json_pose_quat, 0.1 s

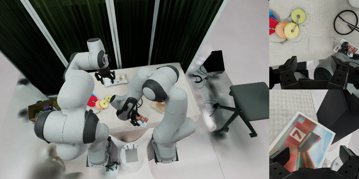R 179 -69 22, -27 -58 -77, -96 11 26, 85. L 373 149 331, -22 -8 -97, -2 -100 9, 59. Camera -199 -13 1188, 50 -3 -86, -6 -100 0
{"right": {"position": [0.179, -0.069, 0.022], "rotation": [0.321, 0.658, -0.671, 0.119], "gripper": 0.085}, "left": {"position": [0.373, 0.149, 0.331], "rotation": [0.044, 0.993, -0.016, -0.108], "gripper": 0.059}}

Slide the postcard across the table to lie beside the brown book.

{"right": {"position": [0.178, -0.118, 0.022], "rotation": [0.309, 0.669, -0.668, 0.109]}, "left": {"position": [0.377, 0.127, 0.325], "rotation": [0.051, 0.989, 0.065, -0.119], "gripper": 0.060}}
